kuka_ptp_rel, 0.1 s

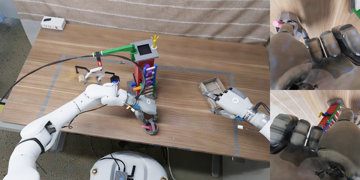R joints -79 -68 32 -92 -38 61 -5, 463 -329 275, 47 26 -84, -65 -54 -53, 59, tips -56 -128 236, -53 -199 236, -20 -143 134, 1 -143 131, 21 -149 124. L joints 13 29 60 -82 40 -39 -28, 436 -87 54, -7 -4 -100, 49 -87 0, 10, tips -61 155 216, -61 174 217, -32 149 122, -11 151 120, 9 156 112. Camera 32 -62 1116, 47 6 -88, 12 -99 0

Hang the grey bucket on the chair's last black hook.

R: GRIP(61.6)
L: PTP_REL {A1 0.13, A2 0.11, A3 -0.09, A4 -0.18, A5 0.00, A6 0.15, A7 -0.04}
L: GRIP(0.0)
